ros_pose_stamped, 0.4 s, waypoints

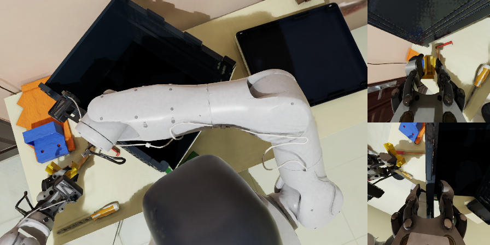R 394 105 337, 21 20 -96, 46 -89 -8, 43. L 363 265 216, 56 -61 -57, -81 -25 -53, 27. Camera 169 -7 1166, 16 -10 -98, -51 -86 0
right_pose: {position: {x: 0.3939, y: 0.1051, z: 0.3369}, orientation: {x: -0.963, y: -0.227, z: -0.126, w: 0.074}}
right_gripper: {position: 0.0434}
left_pose: {position: {x: 0.3630, y: 0.2650, z: 0.2157}, orientation: {x: 0.639, y: -0.613, z: 0.464, w: 0.030}}
left_gripper: {position: 0.0267}

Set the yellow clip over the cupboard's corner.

right_pose: {position: {x: 0.4263, y: 0.1208, z: 0.3797}, orientation: {x: -0.956, y: -0.223, z: -0.172, w: 0.085}}
right_gripper: {position: 0.0442}
left_pose: {position: {x: 0.3746, y: 0.2627, z: 0.2617}, orientation: {x: 0.460, y: -0.708, z: 0.512, w: -0.156}}
left_gripper: {position: 0.0000}
